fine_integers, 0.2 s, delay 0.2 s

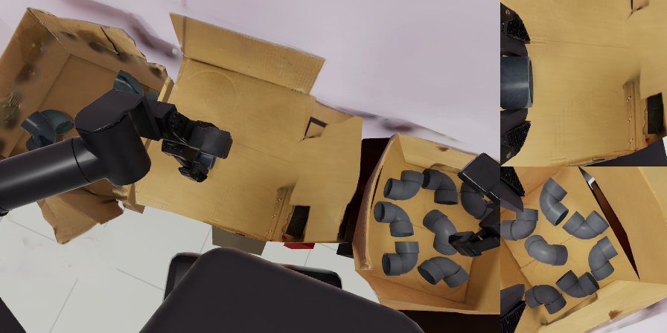R 269 -410 179, 12 -9 -99, 74 -66 15, 82. L 364 145 93, 0 -31 -95, -97 22 -7, 58. Camera 161 28 864, 24 3 -97, 11 -99 0
26877,-41029,17937,27456,12331,1135,8179,36363,14523,9298,18172,-22868,3626,5769

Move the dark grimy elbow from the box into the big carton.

26874,-41034,17933,27456,12331,1131,8216,38211,20815,9515,18911,-22382,3375,1641
